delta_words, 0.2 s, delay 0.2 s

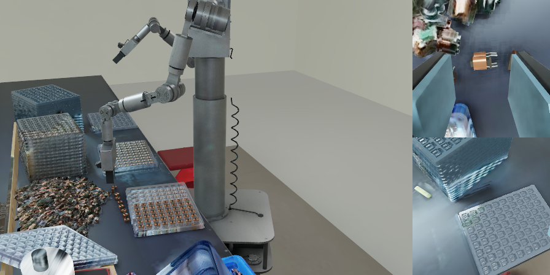R -479 481 2571, -72 69 6, 5 -3 100, 82. L -390 820 1763, 0 100 -1, -8 1 100, 31. Base. Camera 885, 0 34 94, 100 0 0

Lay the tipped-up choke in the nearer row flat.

R right 0 tipaway 0 L down 8 tipaway 0 close 1 B500500500
